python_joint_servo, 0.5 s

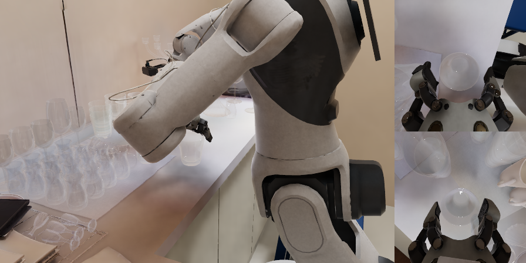R joints -150 43 130 -85 3 -24 26, 515 -237 119, 28 42 -86, 83 -56 0, 93. L joints 41 -56 -18 -119 41 -5 -65, 277 -24 81, 10 -49 -86, -98 -19 0, 110. Camera -185 946 509, 39 -85 -35, -91 -41 -1
right.servo_j([-2.626, 0.757, 2.267, -1.478, 0.054, -0.414, 0.446])
right.gripper.move(0.093)
left.servo_j([0.709, -0.972, -0.314, -2.077, 0.711, -0.081, -1.134])
left.gripper.move(0.110)

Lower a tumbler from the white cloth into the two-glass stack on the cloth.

right.servo_j([-2.651, 0.767, 2.265, -1.462, 0.046, -0.410, 0.427])
right.gripper.move(0.063)
left.servo_j([0.709, -0.971, -0.312, -2.075, 0.714, -0.080, -1.130])
left.gripper.move(0.063)
